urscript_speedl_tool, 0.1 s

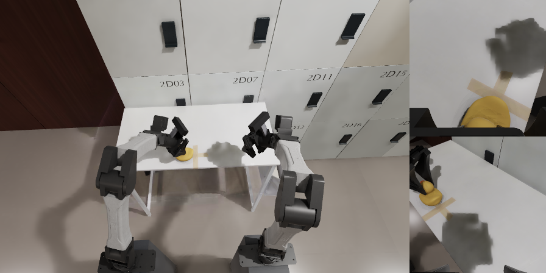R 168 832 534, -60 57 56, 68 -1 74, 74. L -135 936 577, 61 72 34, 51 -3 -86, 41. Camera 987, -2 82 57, 100 3 0

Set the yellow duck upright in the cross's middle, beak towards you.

speedl(in_tool([0.000, 0.000, 0.000, 0.00, 0.00, 0.00]), a=5) # right
rq_move(0) # right
speedl(in_tool([-0.012, -0.002, 0.011, 0.03, 0.04, 0.02]), a=5) # left
rq_move(255) # left
